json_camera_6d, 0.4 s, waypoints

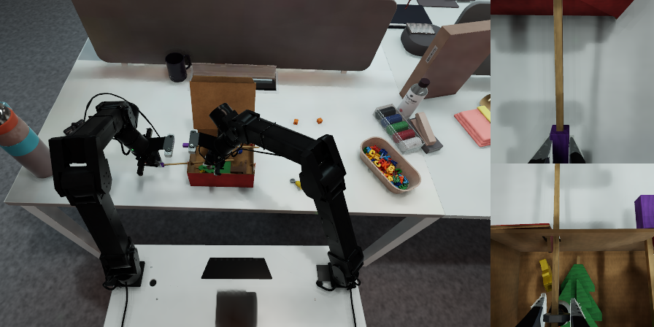R -124 -8 942, -58 42 69, 1 -85 53, 17. L -283 0 955, 33 51 79, -1 84 -54, 11. Camera 871, 3 -54 -84
{"right": {"position": [-0.124, -0.008, 0.942], "rotation": [-0.811, -0.320, -0.489, 0.015, -0.848, 0.530], "gripper": 0.017}, "left": {"position": [-0.283, 0.000, 0.955], "rotation": [0.943, -0.172, -0.285, -0.010, 0.841, -0.540], "gripper": 0.011}}

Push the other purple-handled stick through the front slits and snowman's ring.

{"right": {"position": [-0.127, -0.008, 0.942], "rotation": [-0.811, -0.321, -0.489, 0.016, -0.848, 0.530], "gripper": 0.011}, "left": {"position": [-0.271, -0.003, 0.952], "rotation": [0.944, -0.174, -0.282, -0.004, 0.846, -0.534], "gripper": 0.000}}
